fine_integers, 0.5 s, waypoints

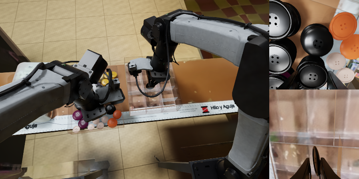R 324 -82 38, -22 16 -96, 97 0 -22, 14. L 238 118 39, 3 -12 -99, -95 -31 1, 35. Camera 68 40 558, 41 -10 -91, -12 -99 5
32413,-8163,3809,-20432,-20122,673,1373,23834,11799,3888,24704,-17946,1466,3476

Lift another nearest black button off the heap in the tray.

32612,-7243,9366,-20626,-18474,-414,2802,24667,10848,7834,25042,-17404,4440,2820
